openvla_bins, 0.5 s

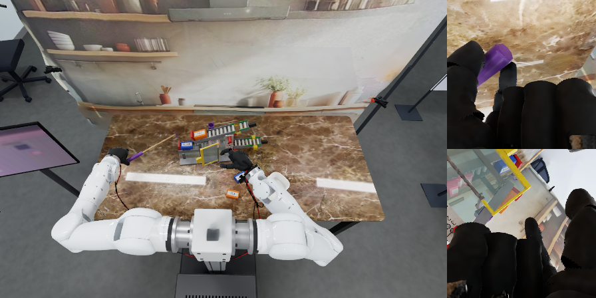R -2 54 1147, -100 1 5, -2 86 -52, 44, tips -2 -113 212, 8 -173 198, -24 -127 100, -12 -128 91, 9 -120 81. L -536 61 1327, 23 41 88, -44 -77 47, 22, tips -27 121 204, -8 140 184, -28 125 101, -16 123 93, 2 118 87. Camera 1264, 0 -53 -85

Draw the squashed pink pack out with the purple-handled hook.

141 106 93 133 103 138 112 128 128 128 128 128 128 128 128 128 128 128 128 128 128 128 171 115 113 140 138 109 0 128 128 128 128 128 128 128 128 128 128 128 128 128 128 128
